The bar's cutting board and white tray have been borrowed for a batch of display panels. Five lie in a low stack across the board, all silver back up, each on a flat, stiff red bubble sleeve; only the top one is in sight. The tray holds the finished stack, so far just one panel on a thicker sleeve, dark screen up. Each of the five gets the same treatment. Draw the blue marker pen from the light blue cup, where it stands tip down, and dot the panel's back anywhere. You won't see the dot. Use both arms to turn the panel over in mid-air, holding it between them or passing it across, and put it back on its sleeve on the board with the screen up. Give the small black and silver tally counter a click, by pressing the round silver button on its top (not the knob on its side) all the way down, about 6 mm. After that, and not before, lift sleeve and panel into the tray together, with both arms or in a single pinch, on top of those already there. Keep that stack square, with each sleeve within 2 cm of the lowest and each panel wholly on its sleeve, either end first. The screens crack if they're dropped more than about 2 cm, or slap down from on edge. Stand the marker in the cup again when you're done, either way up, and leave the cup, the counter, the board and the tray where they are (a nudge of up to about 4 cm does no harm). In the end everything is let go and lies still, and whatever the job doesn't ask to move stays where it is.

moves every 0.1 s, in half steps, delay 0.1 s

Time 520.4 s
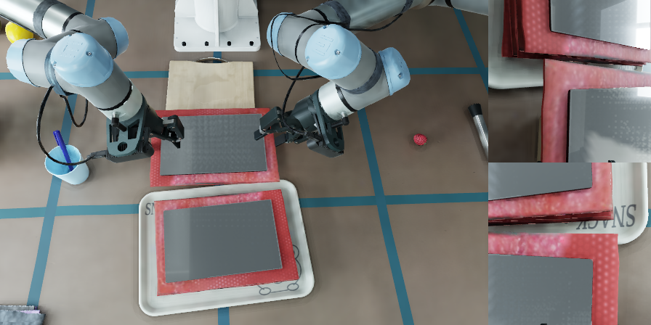C565 R466679342525597502403525495066 L523675347436577496423436495061

R510494450 L504496450
R510494448498498498500 L504496450
R510494448 L504496450
R510494448 L504496452
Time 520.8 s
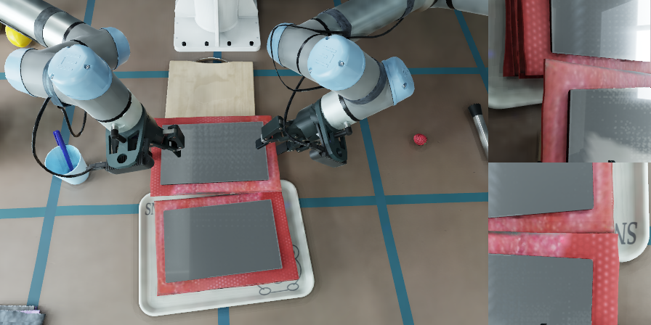C565 R466679336526597502403526494066 L524675341436577496423436494061

R512494448 L506496452
R512494450500496498500 L506496452
R512494450 L506496450
R510494450 L506496450
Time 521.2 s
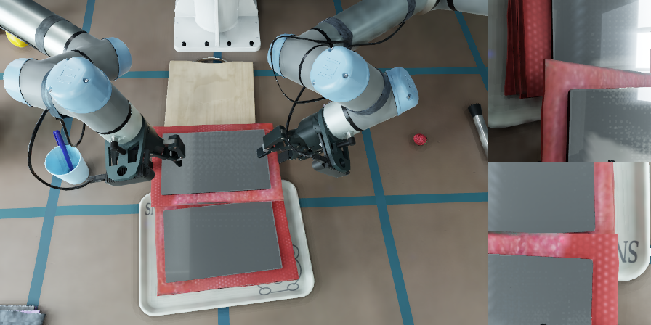C565 R467679331526597502404526494066 L525675336436577496423436494061

R510494450 L504496450
R510494448 L504496450498498502500
R510494448 L504496450
R510494448 L504496450
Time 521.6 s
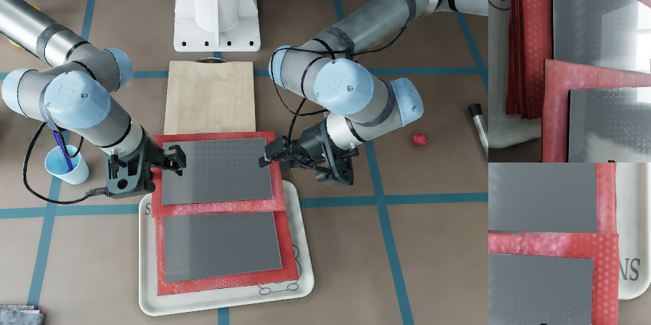C565 R468679325526597503404526493066 L525675330436577495423436494061

R510494448 L506496450
R512494448 L506496450
R512494450 L506496450
R512494450498498500500 L506496452
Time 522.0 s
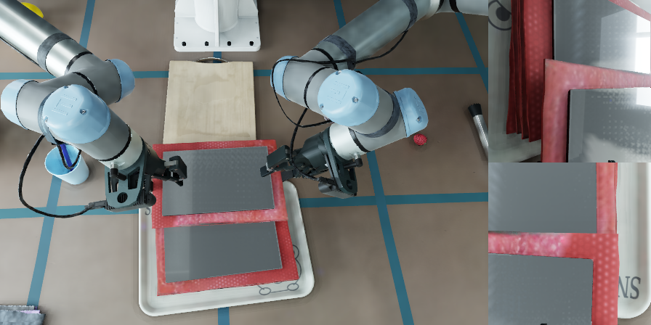C565 R469679319526597503404526493066 L526675324436577495424436494061

R510494450 L504496452
R510494450 L504496452500498500500
R510494448 L504496450
R510492448 L504496450
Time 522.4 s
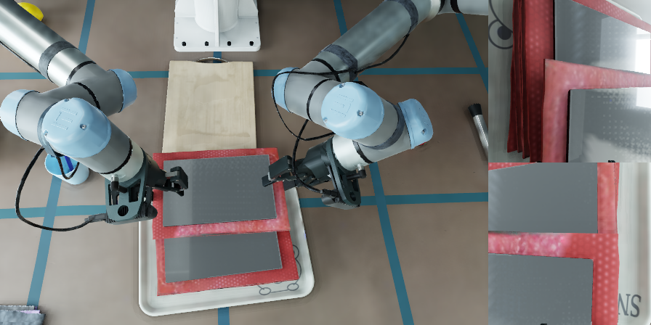C565 R469679313525597502404525492066 L527676319436577494424436493061

R510492448500498498500 L506496450
R512492448 L506494450
R512492448 L506494450
R512494450 L506494450
